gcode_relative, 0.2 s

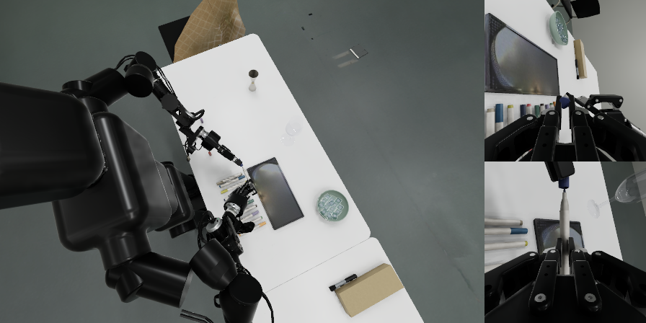R 357 -109 121, 63 48 -61, 75 -18 64, 11. L 349 -18 147, 49 -83 -28, -9 -36 93, 11. Camera 266 -243 1012, 11 25 -96, 91 -41 0

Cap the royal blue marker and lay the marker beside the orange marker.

T1 G91 G1 X0.0 Y0.0 Z0.0 A0.0 B0.0 C0.0 S4.3
T2 G91 G1 X0.0 Y-4.3 Z0.0 A0.0 B0.0 C0.0 S0.0
